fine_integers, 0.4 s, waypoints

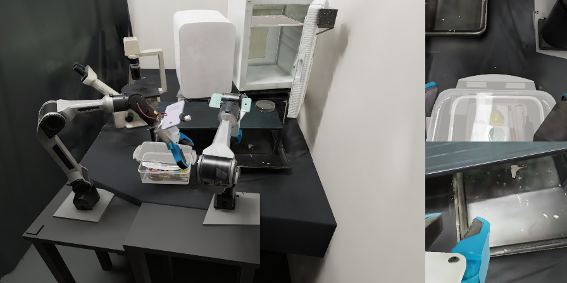R 200 -292 148, 57 -10 -82, -17 -99 0, 41. L 131 -124 102, 2 -62 -78, -100 -2 -1, 110. Camera -714 -240 786, 81 2 -58, 3 -100 1
20000,-29159,14797,29319,-2414,9350,4083,13121,-12434,10217,18536,-18255,6537,11033

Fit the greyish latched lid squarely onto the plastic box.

19996,-29168,14795,29364,-2357,9300,4174,12921,-12441,9417,18566,-18178,6473,9980
